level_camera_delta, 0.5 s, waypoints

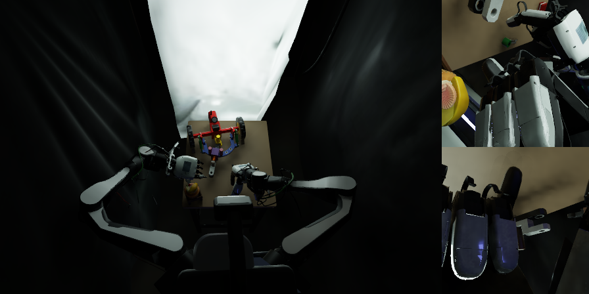R 70 1123 408, -76 60 -25, -4 -42 -90, 65, tips 47 118 64, 48 28 72, 27 74 -2, 39 71 -18, 48 69 -36. L -111 1059 446, 21 95 -24, 97 -24 -8, 62, tips 30 -123 65, 35 -30 74, 25 -74 9, 40 -72 -4, 57 -69 -15. Camera 1163, 1 87 49, 100 -1 0

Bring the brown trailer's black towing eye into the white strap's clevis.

R500500500500500500506t500499500i500501500r500500500l500500500 L494515477440474509512t499497500i500503500
